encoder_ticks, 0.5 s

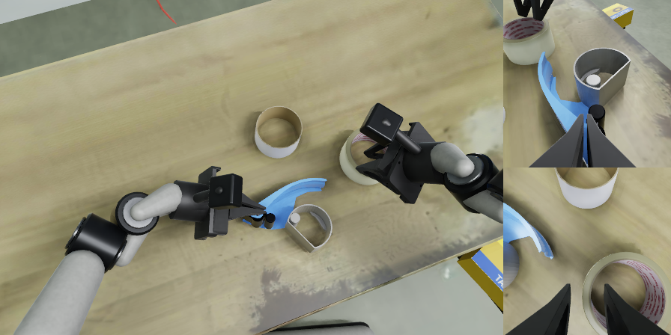R joints -19 40 -34 -121 19 59 -26, 465 -54 85, 32 48 -81, 84 -55 0, 27. L joints -20 53 -41 -84 27 -26 -68, 403 123 64, -7 -91 -40, -99 10 -4, 3. Camera 252 166 726, 32 -5 -95, -7 -100 4
1835,2507,1662,671,2263,2725,1753,27,1815,2654,1584,1089,2360,1750,1279,3

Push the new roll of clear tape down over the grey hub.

1840,2502,1639,713,2232,2674,1735,28,1818,2657,1576,1091,2352,1760,1281,3
